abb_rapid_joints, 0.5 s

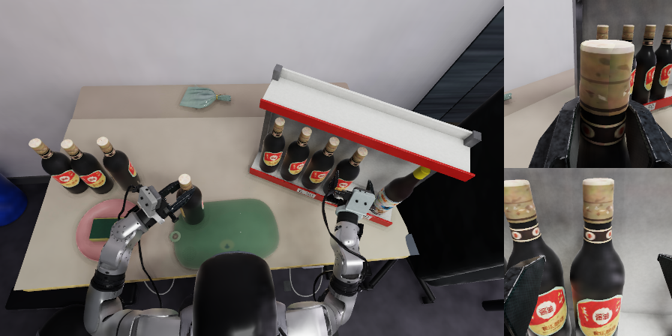R joints -18 -35 -35 -35 47 51 -22, 330 -322 229, 94 -33 5, -33 -94 0, 81. L joints -19 51 11 -24 -60 25 -31, 311 108 234, 62 -77 12, -78 -62 1, 27. Camera 12 15 855, 49 -10 -87, -5 -100 8
T_ROB_R: MoveAbsJ [-17.7,-35.0,-34.7,-35.0,47.0,51.1,-21.8], vmax, fine, tool0;
T_ROB_R: g_MoveTo 81.1;
T_ROB_L: MoveAbsJ [-18.7,51.1,11.4,-24.4,-60.4,25.4,-30.9], vmax, fine, tool0;
T_ROB_L: g_MoveTo 27.4;

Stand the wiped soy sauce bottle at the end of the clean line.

T_ROB_R: g_MoveTo 81.8;
T_ROB_L: MoveAbsJ [-28.4,47.1,11.7,-14.5,-49.7,23.2,-10.8], vmax, fine, tool0;
T_ROB_L: g_MoveTo 0.0;
